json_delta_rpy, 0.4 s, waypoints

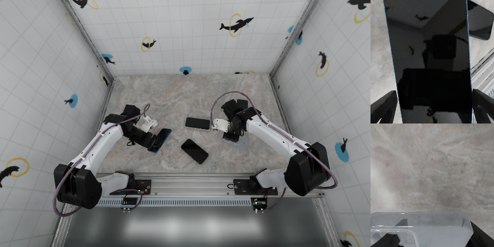R 241 -191 98, 19 4 -98, 93 -32 16, 51. L 185 181 123, -1 -51 -86, -47 -76 46, 72. Camera -120 2 852, 49 3 -87, 0 -100 -4

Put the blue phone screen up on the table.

{"right": {"position": {"x": -20.9, "y": -26.9, "z": -34.7}, "rotation": {"roll": -13.8, "pitch": 19.9, "yaw": 1.2}, "grip": 0.12}, "left": {"position": {"x": -3.6, "y": 17.5, "z": -24.6}, "rotation": {"roll": 9.0, "pitch": -12.1, "yaw": -19.7}, "grip": 0.59}}
